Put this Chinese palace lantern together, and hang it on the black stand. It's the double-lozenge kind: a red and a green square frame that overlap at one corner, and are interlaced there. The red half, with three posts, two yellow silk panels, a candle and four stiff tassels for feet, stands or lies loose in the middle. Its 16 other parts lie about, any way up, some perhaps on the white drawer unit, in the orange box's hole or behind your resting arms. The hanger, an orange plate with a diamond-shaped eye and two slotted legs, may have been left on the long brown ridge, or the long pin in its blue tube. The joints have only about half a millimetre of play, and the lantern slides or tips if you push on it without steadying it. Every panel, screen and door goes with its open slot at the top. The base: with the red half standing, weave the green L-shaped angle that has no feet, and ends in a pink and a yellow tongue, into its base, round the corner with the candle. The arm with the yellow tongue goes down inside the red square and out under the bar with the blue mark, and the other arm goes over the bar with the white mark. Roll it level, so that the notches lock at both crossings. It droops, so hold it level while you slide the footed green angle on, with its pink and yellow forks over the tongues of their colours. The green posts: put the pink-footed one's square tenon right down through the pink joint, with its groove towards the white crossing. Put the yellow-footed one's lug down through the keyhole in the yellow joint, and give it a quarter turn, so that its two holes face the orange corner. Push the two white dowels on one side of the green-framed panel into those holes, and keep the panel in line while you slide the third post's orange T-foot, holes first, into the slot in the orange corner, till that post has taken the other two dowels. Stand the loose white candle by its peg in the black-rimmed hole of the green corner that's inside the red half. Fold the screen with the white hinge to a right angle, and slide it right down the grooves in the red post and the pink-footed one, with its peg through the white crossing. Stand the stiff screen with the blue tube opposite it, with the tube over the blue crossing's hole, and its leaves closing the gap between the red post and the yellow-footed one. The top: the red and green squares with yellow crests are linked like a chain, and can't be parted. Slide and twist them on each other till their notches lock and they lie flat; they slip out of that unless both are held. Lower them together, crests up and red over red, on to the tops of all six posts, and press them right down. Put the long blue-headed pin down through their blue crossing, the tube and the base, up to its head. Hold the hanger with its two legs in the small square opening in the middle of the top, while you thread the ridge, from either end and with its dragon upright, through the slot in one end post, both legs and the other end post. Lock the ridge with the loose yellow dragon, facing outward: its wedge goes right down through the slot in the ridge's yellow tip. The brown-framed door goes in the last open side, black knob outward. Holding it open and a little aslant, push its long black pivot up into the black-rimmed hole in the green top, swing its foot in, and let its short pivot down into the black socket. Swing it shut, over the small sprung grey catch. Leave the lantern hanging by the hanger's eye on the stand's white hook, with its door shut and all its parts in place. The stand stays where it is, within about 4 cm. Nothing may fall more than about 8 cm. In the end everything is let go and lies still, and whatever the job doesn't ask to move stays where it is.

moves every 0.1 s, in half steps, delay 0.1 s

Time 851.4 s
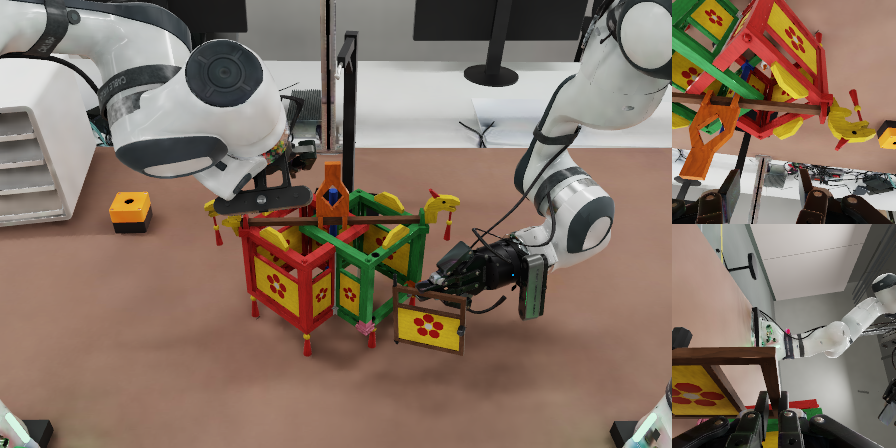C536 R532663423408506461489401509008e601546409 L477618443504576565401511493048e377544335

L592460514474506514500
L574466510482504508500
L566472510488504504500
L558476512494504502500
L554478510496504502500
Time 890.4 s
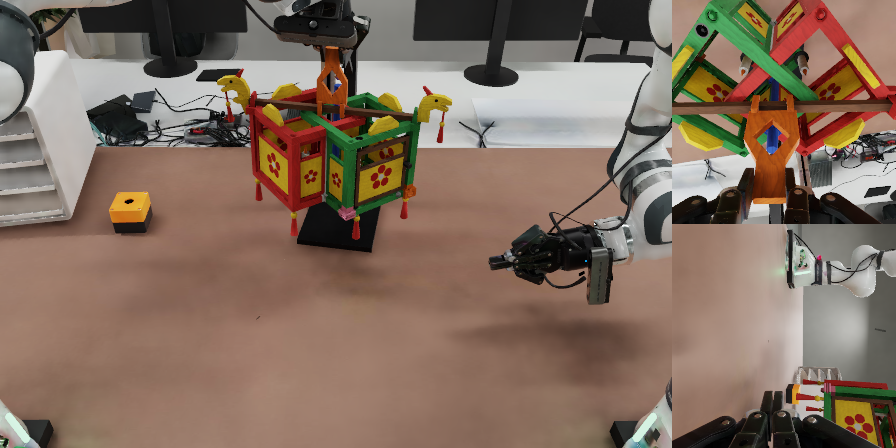C536 R569671452402521496479402499001e616546417 L498594502508586551401499517025e408545382

L500504496
L498504496
L496502496
L494500498
L494500498
L496500496
L496498496
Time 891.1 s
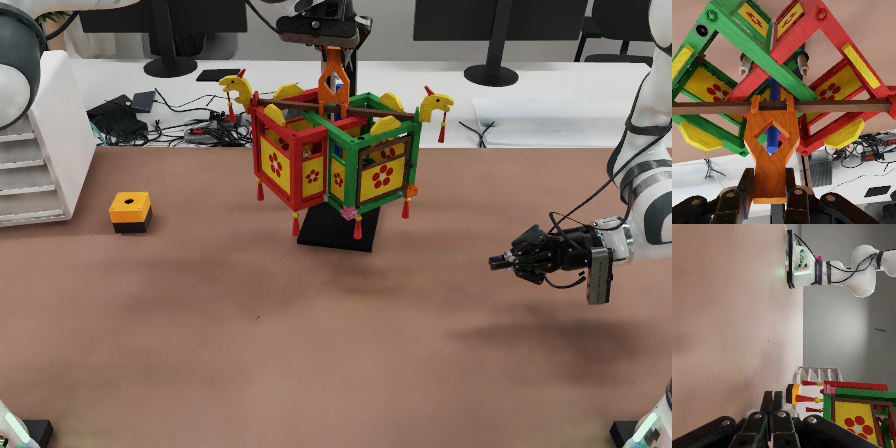C536 R569671452402521496479402499001e616546417 L499595502508586551401499517025e409545382

L498498496
L498498496
L498498496
L498498496
hold
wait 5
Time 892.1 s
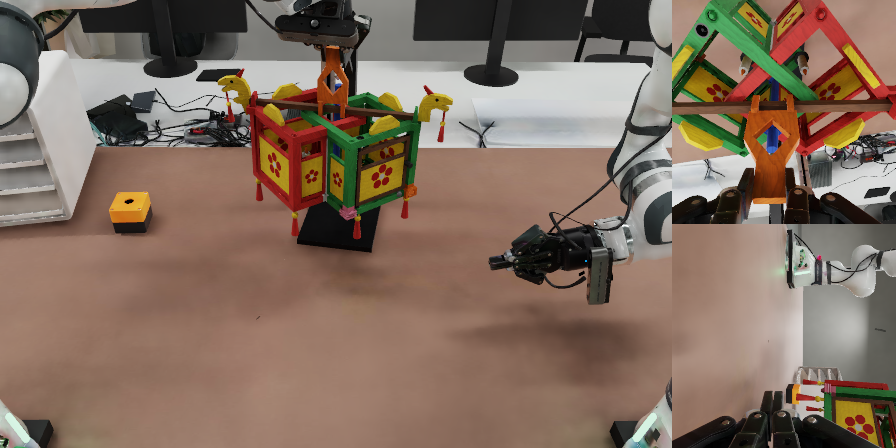C536 R569671452402521496479402499001e616546417 L499594502508586550401499517025e408545382

hold
hold
hold
hold
hold
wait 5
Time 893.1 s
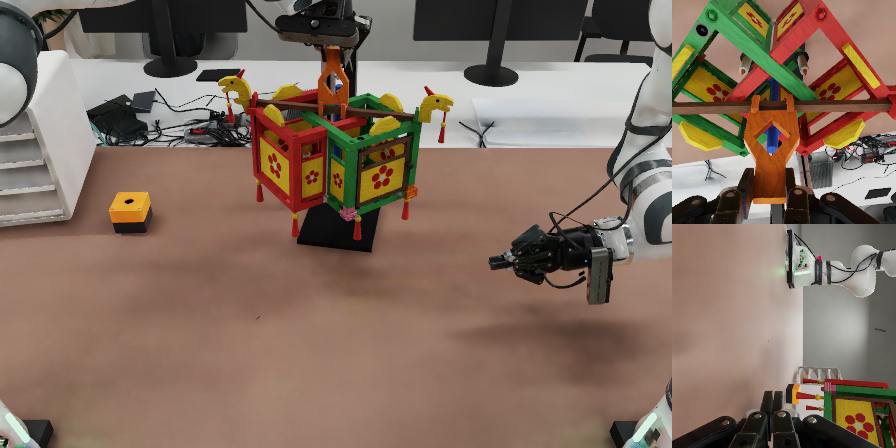C536 R569671452402521496479402499001e616546417 L499595501508586550401499517025e408545382

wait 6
L502500506
L502500510
L502500516
L504500524
L506500532
L510500538
L516500542
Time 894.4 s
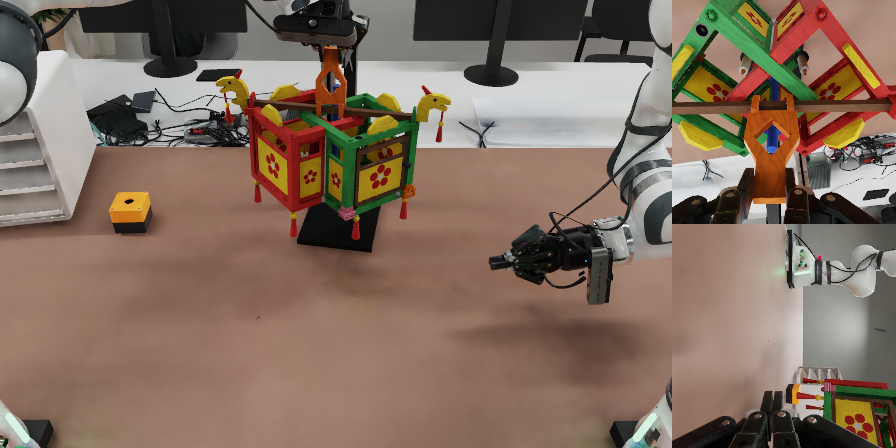C536 R569671452402521496479402499001e616546417 L497595502507586550401499516025e408545382

L522500546
L526500548
L530504550
L530506540
L530510538
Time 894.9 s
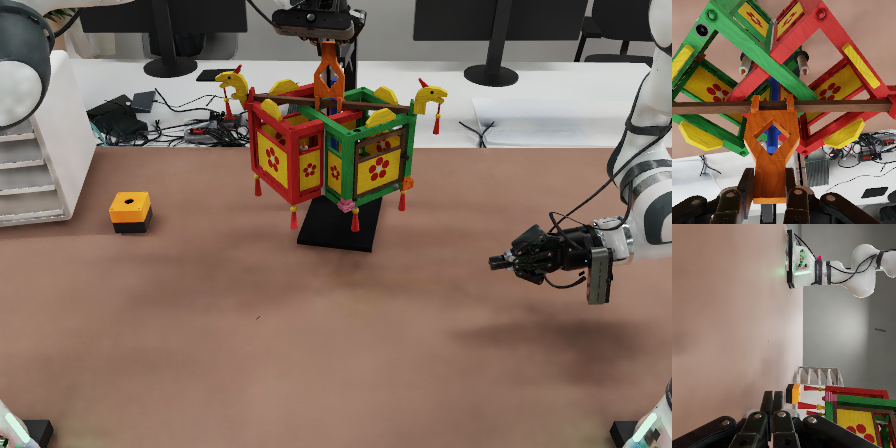C536 R569671452402521496479402499001e616546417 L497594508508586550401500515025e409546385

L528512534
L526514530
L524516530
L524518530
L522516526
